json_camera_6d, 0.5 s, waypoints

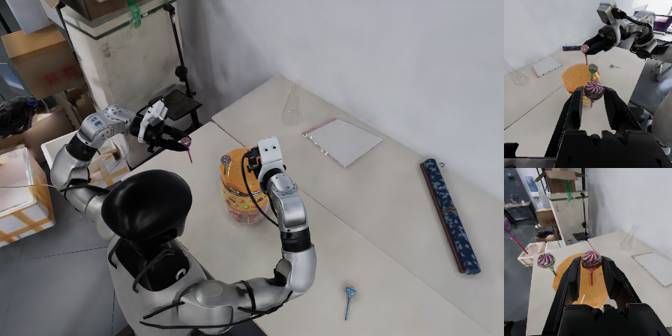R 10 -38 885, -36 -56 75, 93 -26 25, 26. L -167 -62 871, 93 32 16, -15 76 -63, 26. Camera 947, 0 -63 -78
{"right": {"position": [0.010, -0.038, 0.885], "rotation": [-0.057, -0.788, -0.614, 0.932, -0.262, 0.249], "gripper": 0.026}, "left": {"position": [-0.167, -0.062, 0.871], "rotation": [0.321, -0.568, -0.758, -0.154, 0.758, -0.634], "gripper": 0.026}}

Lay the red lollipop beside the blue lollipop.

{"right": {"position": [0.009, -0.049, 0.875], "rotation": [-0.066, -0.786, -0.615, 0.933, -0.268, 0.242], "gripper": 0.000}, "left": {"position": [-0.167, -0.062, 0.871], "rotation": [0.323, -0.569, -0.756, -0.153, 0.757, -0.635], "gripper": 0.000}}
